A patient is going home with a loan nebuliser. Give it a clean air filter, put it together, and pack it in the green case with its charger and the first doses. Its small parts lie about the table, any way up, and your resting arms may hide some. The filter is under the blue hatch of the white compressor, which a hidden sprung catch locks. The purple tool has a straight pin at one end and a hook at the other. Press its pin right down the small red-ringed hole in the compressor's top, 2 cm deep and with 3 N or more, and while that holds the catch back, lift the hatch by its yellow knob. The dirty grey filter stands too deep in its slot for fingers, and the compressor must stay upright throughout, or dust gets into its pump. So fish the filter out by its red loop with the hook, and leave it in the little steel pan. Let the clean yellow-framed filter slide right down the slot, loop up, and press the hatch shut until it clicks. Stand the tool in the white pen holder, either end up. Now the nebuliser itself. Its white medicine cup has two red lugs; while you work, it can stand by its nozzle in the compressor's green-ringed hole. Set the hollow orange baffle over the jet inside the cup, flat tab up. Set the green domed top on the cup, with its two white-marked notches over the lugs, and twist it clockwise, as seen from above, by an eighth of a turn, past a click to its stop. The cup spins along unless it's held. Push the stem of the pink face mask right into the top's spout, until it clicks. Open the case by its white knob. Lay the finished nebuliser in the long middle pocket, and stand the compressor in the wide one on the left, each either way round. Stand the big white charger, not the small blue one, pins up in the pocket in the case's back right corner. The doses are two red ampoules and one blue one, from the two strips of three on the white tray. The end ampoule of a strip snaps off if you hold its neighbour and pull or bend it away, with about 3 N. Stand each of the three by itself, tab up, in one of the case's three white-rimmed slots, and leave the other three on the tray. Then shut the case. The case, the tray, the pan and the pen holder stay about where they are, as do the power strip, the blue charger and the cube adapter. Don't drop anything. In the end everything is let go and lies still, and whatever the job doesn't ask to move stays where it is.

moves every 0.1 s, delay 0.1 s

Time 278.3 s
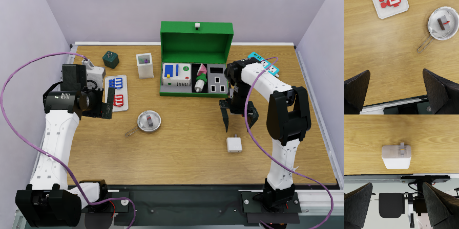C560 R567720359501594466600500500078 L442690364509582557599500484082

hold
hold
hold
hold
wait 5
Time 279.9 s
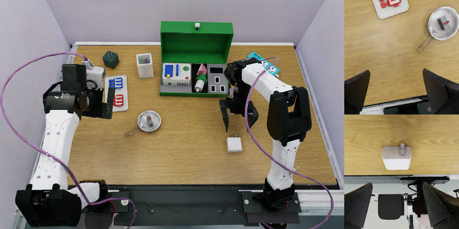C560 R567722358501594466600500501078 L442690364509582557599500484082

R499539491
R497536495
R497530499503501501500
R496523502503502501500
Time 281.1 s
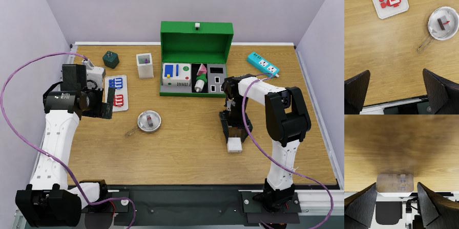C560 R567735355501595468600500502061 L442690364509582557599500484082

R499504498
R500504498
R500503498498501500460
R500502499499501500460
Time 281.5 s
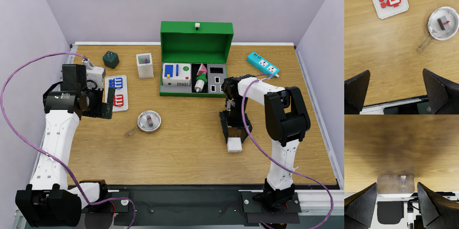C560 R567736354501594467600499501053 L442690364509582557599500484082

R500501500500500500460
R500501500500500500460
R500501500500500500460
hold
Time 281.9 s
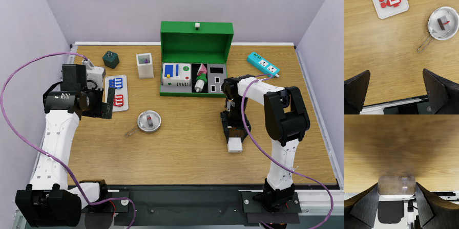C560 R567736354501594467600499501053 L442690364509582557599500484082

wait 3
R500489500
R500478500
R500467506511498500490
R500456512522495500490
R498444522539494501490
R498438528550493501490
R497443536552495501490
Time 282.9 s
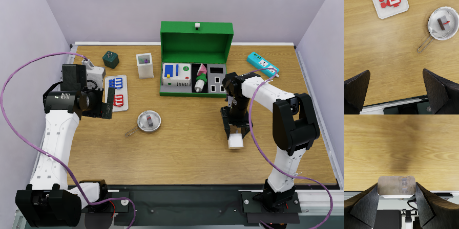C560 R566724356501600492600500506053 L442690364509582557599500484082

R496450545551497501490
R492460560547500502490
R490464570545501503490
R486467586544502504490
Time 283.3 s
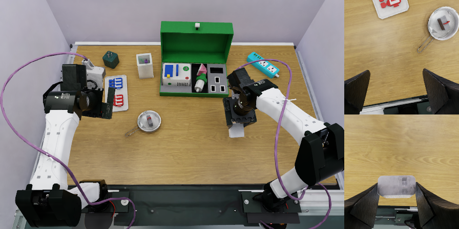C560 R564714366499595533600498509053 L442690364509582557599500484082

R483468598545503504490
R482469604543503504490
R483473607540503503490
R485471606539503503490
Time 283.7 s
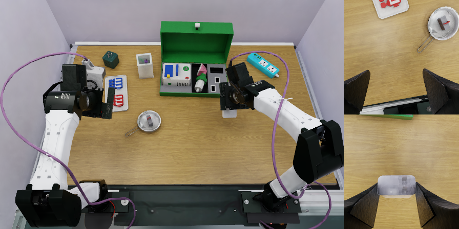C560 R560715388498581558600498506053 L442690364509582557599500484082

R486461607541503503490
R490450613546505504490
R493444616549506504490
R497443611548507504490
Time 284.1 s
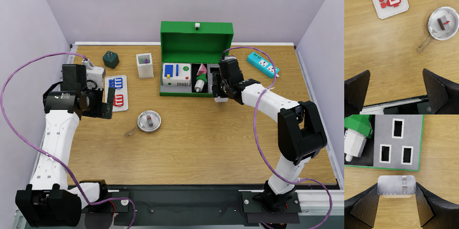C560 R556719412499565576600498503053 L442690364509582557599500484082

R500441604546508504490
R503442583539507503490
R505443565532506503490
R505453548524504502490
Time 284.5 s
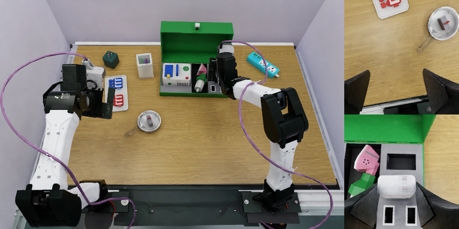C560 R555718434501545589600499499053 L442690364509582557599500484082

R505461540520503502490
R505471532518503501490
R505477526516503501490
R506477521514503501490
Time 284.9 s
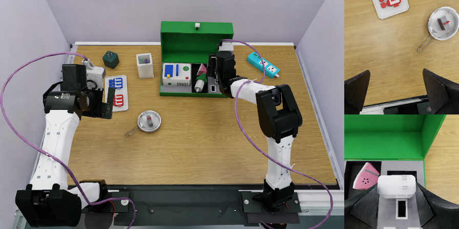C560 R555719440502538593600501498053 L442690364509582557599500484082

R507477517512503500490
R507476514510502499490
R508477512509502499490
R508477512508502499490
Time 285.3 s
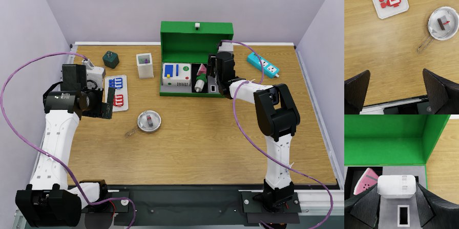C560 R554719441501535594600502498053 L442690364509582557599500484082

R508477512508502499490
R507477511508502500490
R505477510508502500490
R501479509507501501490
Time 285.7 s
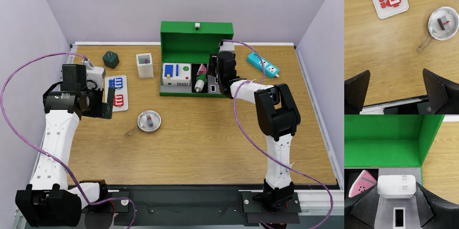C560 R557718442504533594600500496053 L442690364509582557599500484082

R498482506505500501490
R497486505504500501490
R497490503
R498494501
